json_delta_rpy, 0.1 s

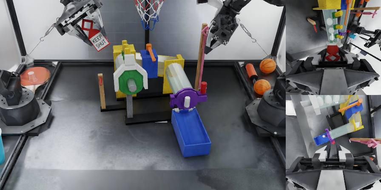R 12 -182 297, 8 42 -91, 98 -20 -1, 21. L 7 159 336, -13 -57 -81, 12 -82 55, 46. Camera -830 7 729, 81 1 -59, 1 -100 0

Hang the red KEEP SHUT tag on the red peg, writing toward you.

{"left": {"position": {"x": -2.4, "y": 2.6, "z": -9.7}, "rotation": {"roll": 0.4, "pitch": 0.6, "yaw": 0.0}, "grip": 0.00}}
